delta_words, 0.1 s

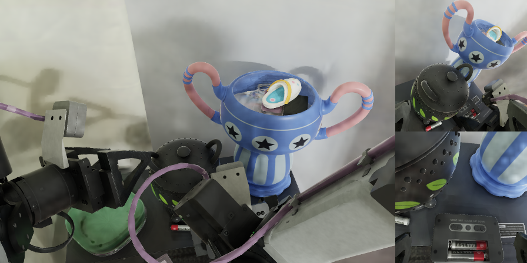R 43 571 323, 0 71 70, 98 -14 14, 89. L -118 405 322, 64 32 70, 74 -47 -47, 84. Camera 652, -2 74 67, 100 3 0

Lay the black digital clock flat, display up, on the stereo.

R right 3 near 1 tipaway 1 tipright 1 open 1 L right 0 open 1
